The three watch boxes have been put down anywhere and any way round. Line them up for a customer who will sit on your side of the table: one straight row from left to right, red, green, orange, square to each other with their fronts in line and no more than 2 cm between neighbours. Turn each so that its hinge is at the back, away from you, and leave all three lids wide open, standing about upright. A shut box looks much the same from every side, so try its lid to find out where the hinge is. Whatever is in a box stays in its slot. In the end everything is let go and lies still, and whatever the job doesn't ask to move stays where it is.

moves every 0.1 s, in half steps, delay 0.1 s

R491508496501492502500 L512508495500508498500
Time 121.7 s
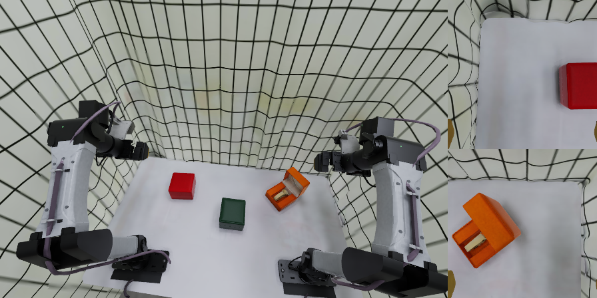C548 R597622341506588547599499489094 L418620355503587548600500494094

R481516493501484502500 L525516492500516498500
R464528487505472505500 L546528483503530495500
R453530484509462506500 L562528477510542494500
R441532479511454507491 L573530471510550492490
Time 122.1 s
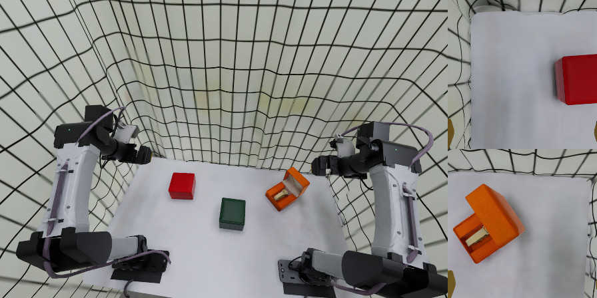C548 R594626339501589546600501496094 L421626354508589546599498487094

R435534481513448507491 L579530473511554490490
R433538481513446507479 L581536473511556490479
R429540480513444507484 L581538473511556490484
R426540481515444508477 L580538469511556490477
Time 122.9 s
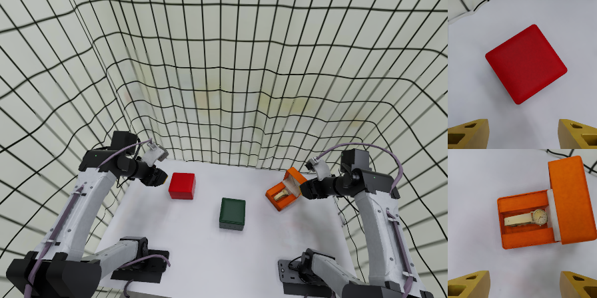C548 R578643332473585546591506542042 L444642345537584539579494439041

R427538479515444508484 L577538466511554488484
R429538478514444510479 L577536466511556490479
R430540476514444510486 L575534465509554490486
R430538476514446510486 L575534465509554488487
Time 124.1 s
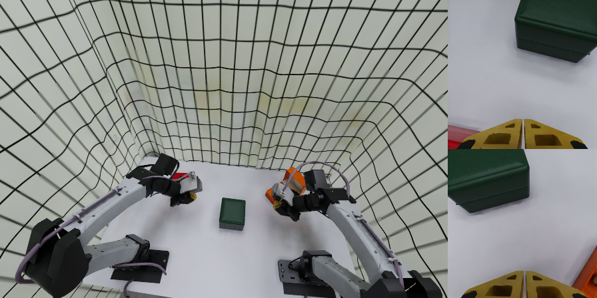C548 R553665322440577522537503593000 L475664332564576506513498401000

R461518482505472512500 L539520475501530490500
R467516483504474509500 L535518478500526492500
R474508487502480509500 L525508482500520492500
R476506488502484509500 L520506485500516492500
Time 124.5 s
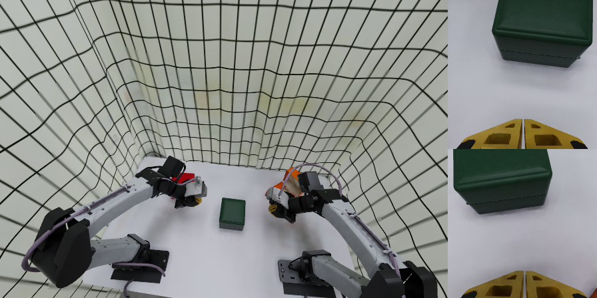C548 R549669321436576516526502597000 L480667329566575499500499400000

R478506488502484509500 L520506487500516492500
R476506488502484509500 L520508485500516492500
R476506488502484509500 L521508483500516494500
R476506488502486509500 L521506483500516494500
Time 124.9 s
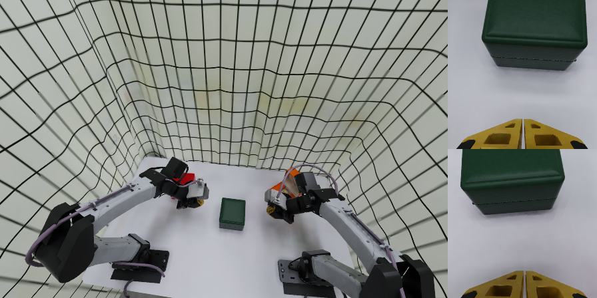C548 R547670320435575513520501598000 L482669328567574496494500400000

R478506488502486509500 L520506487500514494500
R482504489500490506500 L515504489500510494500
R485500492500492506500 L511500490498508493500
R487498493500494506500 L509498490498506493500
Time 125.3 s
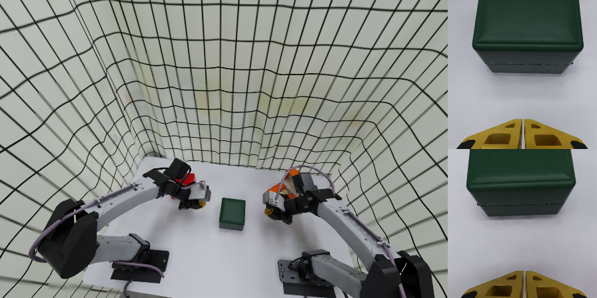C548 R546672319434574510516500599000 L484670328567574494490500400000

R489498495500494506500 L509498490498506493500
R489498495500496506500 L506498491497506495500
R489498495500496506500 L506498491497506495500
R491498494499496506500 L506498493499504496500
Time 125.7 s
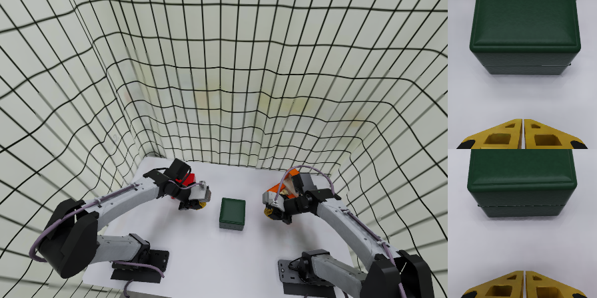C548 R545672319433574510515500599000 L484670327568573492489500401000

R495496497 L505498495
R497498497 L503498497
hold
hold
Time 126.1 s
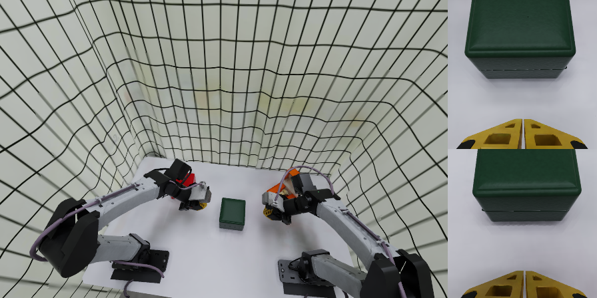C548 R544671319432572509514501599000 L485670326569572491487500401000

hold
hold
R498502501496498499500 L501500502496494501500
R495502503491496496500 L503500503489488501500
R490504508483492494500 L507502504479478501500
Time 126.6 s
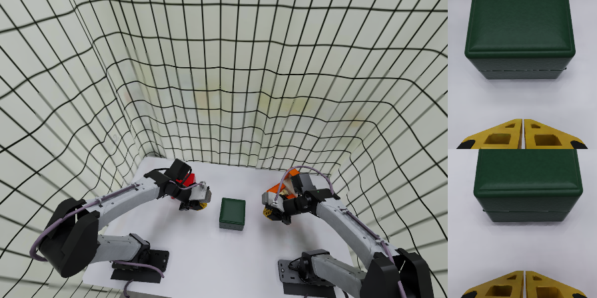C548 R544672318432573507513503599000 L485670326569572491488499401000

R487496519483488494500 L511504505472472503500
R484492531484486492500 L513508505464466503500
R481494532482484491500 L515510508460464504500
R481496532480482491500 L514510510460462504500
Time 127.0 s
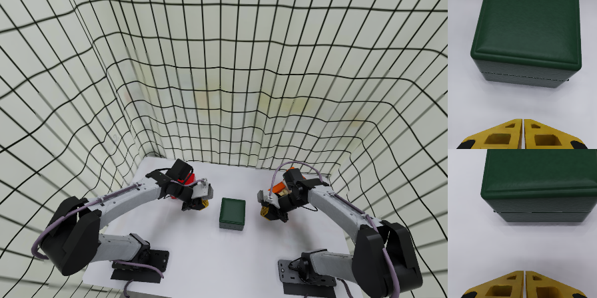C548 R541674318434574490506519598000 L487670327570571491499488401000

R484496531480482489500 L515506508458460504500
R486496530482482489500 L514502510458460504500
R486498530484482490500 L514502510458460504500
R489504528484482490500 L515502512460460504500
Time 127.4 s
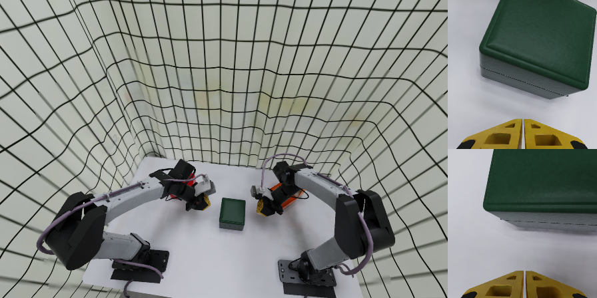C548 R538674321439573470498536593000 L489672328571570490517470406000

R489506526483480487500 L517500513460460502500
R487512526486482488500 L519504513460462502500
R485520525490482491500 L519508513462462505500
R484524521496488493500 L522518510468468504500
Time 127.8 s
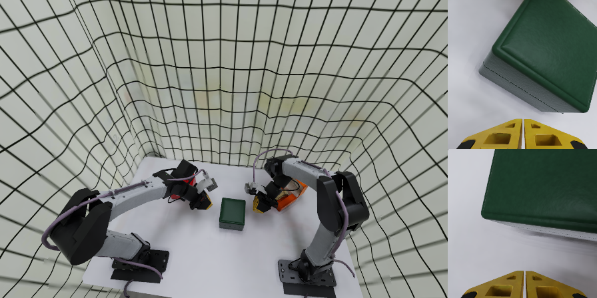C548 R535675323445570454492550586000 L491673329572569490533454417000

R485528517501492494500 L527524509474474504500
R486526515505496495500 L524534504481480503500
R485526517505498495500 L519544499486486507500
R488528514 L513544497490490508500
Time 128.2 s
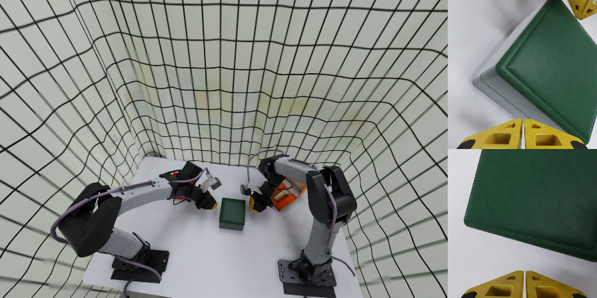C548 R532679324448570451488551585000 L497675330574567490539445426000

R489528512 L512542501494492509500
R491518510 L507530504496492507500
R492510508 L505522505496492507500
R492506508 L504514507498492508500
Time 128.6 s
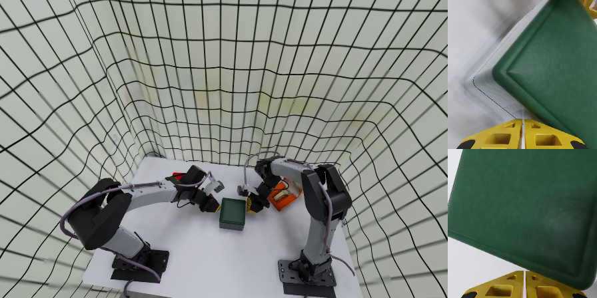C548 R530682325448570451487551585000 L499680329574567488540443428000

R491506510 L507514506498494508500
R489504512500502498500 L509510504499496506500
R485500511 L512508503
R481498510501502502500 L514504502500498502500
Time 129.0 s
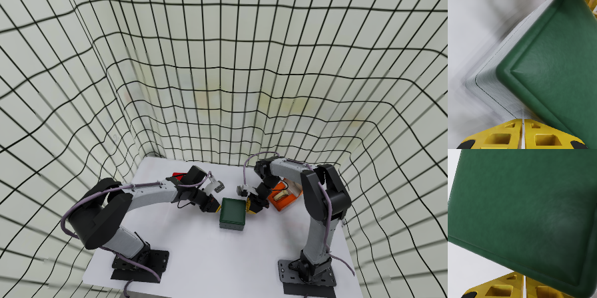C548 R530682324449570450489552585000 L500680329573567489542443429000

R479494511502502507500 L516500500500500500500
R474492512502502509500 L519498499500502498500
R472490512501502511500 L521494497501504496500
R470486511505502512500 L521490497505506497500
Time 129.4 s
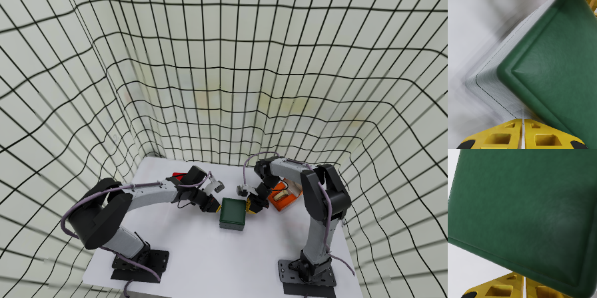C548 R530682324449570450490552585000 L500680329573567489542443430000

R470482511509502513500 L521486497509508496500
R470476511517500515500 L521480497517512496500
R471470509525500515500 L522476495524514496500
R469460509535498517500 L520466493534518494500
R468450502539494518500 L518458488541520494500
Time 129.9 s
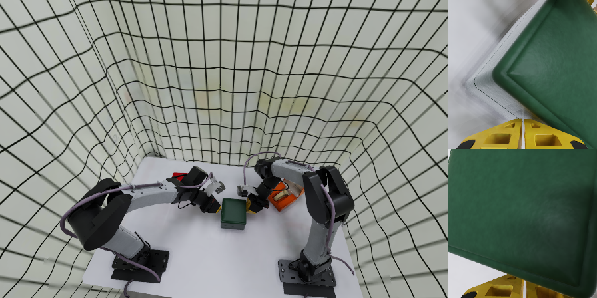C548 R530683326449574456490546589000 L500680329572569491541447426000

R465442499540492521500 L516450486547520493500
R463440499540490523500 L516448486549518494500
R463440499537490526500 L514450485549516496500
R464440497536488528500 L514450487549514496500
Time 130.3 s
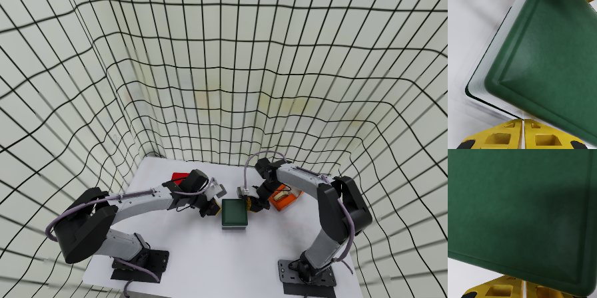C548 R530680326450582471486525596000 L500677325571571499535463414000

R462442494536486528500 L516452487548512498500
R463446491538482528500 L515452489549510500500
R466448487536480528500 L515454491549506502500
R466448487536480528500 L516454494549504502500
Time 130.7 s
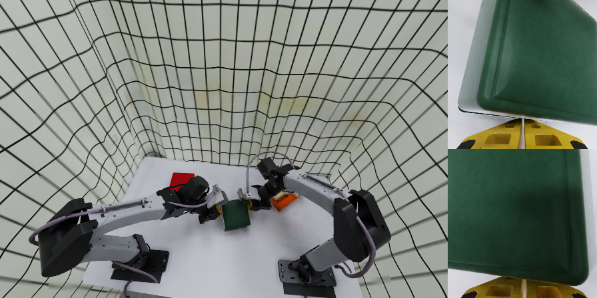C548 R529676327448584486480504598000 L500673320569572508529483406000

R467450485536478530500 L516454494549502502500
R469450484536478530500 L516456496550500505500
R470450480536476530500 L518456494550498507500
R472452479534476529500 L519456499550496507500
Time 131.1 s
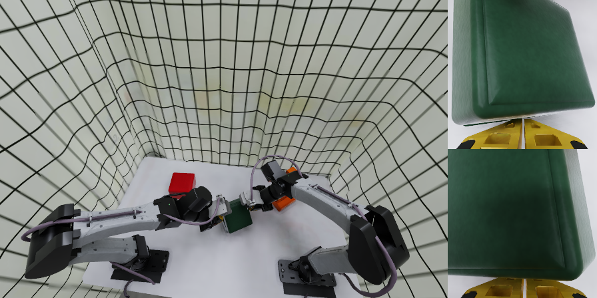C548 R529673327444583500474482595000 L502670315566572520524505403000

R475454477534474529500 L520458503547494508500
R477456478534474529500 L519458505547492510500
R481458477534476529500 L523456508547492512500
R487464478534478527500 L528454511548492512500
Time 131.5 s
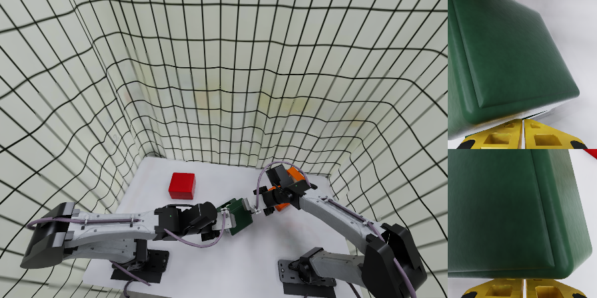C548 R529670326437577510468462587000 L504669309562572530518525405000

R493466480534478527500 L532454512548492512500
R495466480532478529500 L534454513548492512500
R497468481534480529500 L536454511548494512500
R499470481534480529500 L536452511547496512500
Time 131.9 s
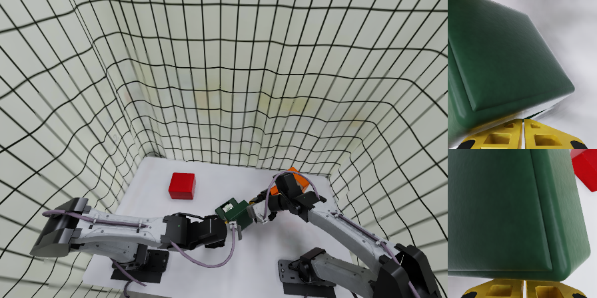C548 R530669325431569519466445576000 L506669306556572541511542410000

R499472479528482526500 L536452513543496511500
R499474481525484525500 L534454513539496508500
R496476483519486521500 L531456516532496504500
R494480482513486520500 L527458517527496501500
